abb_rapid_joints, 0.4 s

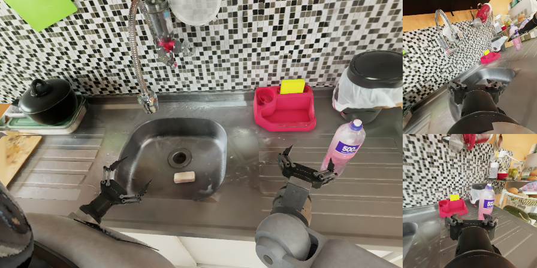R joints -6 21 -70 136 71 12 75, 485 -250 130, 95 -12 -28, -12 -99 0, 96. L joints 70 -7 55 -138 -5 -7 -76, 302 208 93, 97 -20 -12, -24 -86 -45, 102. Camera 60 -189 704, 53 34 -78, 39 -91 -13
T_ROB_R: MoveAbsJ [-6.1,21.5,-70.2,135.7,70.8,12.3,74.9], vmax, fine, tool0;
T_ROB_R: g_MoveTo 95.6;
T_ROB_L: MoveAbsJ [70.4,-6.8,54.8,-138.1,-5.0,-6.6,-76.0], vmax, fine, tool0;
T_ROB_L: g_MoveTo 101.7;

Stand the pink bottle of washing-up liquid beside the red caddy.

T_ROB_R: MoveAbsJ [-12.8,20.0,-68.6,130.9,61.4,19.8,79.9], vmax, fine, tool0;
T_ROB_R: g_MoveTo 93.9;
T_ROB_L: g_MoveTo 101.6;
